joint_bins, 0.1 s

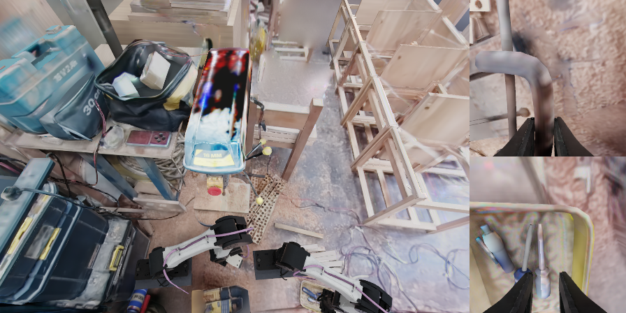R joints -121 187 87 13 5 -7, -175 -492 84, -10 -1 -99, -91 41 9, 19. L joints -76 161 43 38 -6 45, 81 -11 212, 15 -14 -98, -85 49 -20, 14. Camera -108 -44 1403, 55 -3 -83, -7 -100 0

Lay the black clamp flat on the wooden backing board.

128 126 125 129 128 128 55 126 115 120 122 127 126 0
